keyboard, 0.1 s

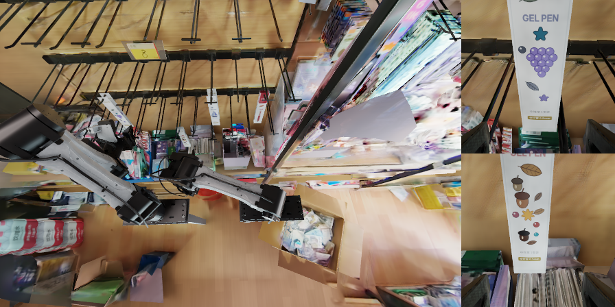R -228 835 362, -3 18 98, 100 -2 4, 67. L -437 614 364, -9 28 96, 100 -2 10, 67. Camera 1129, 0 92 39, 100 0 0

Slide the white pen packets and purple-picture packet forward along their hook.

L> r1 s3
